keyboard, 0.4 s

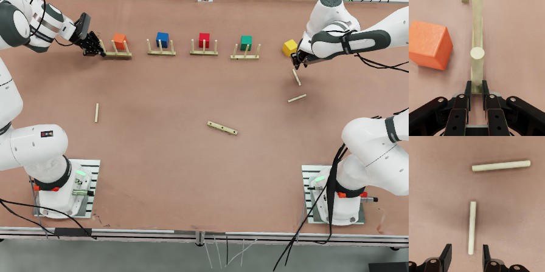R 444 1089 824, 2 100 -1, -96 2 -27, 40. L -454 1139 924, 62 79 -3, -2 -3 -100, 17. Camera 1169, 1 91 40, 100 -2 0

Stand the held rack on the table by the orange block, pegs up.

L> f6 x17
